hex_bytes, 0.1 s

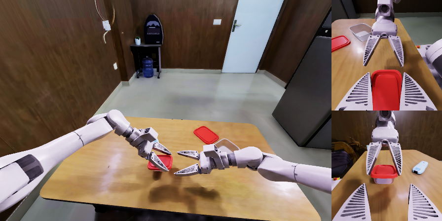R 61 621 401, -91 37 17, 19 0 98, 110. L 4 604 401, 71 69 -14, -18 -2 -98, 85. Base. Camera 680, 0 58 81, 100 1 0

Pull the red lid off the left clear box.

80080080080080080014A8087CA7D381780280CA0E800800800
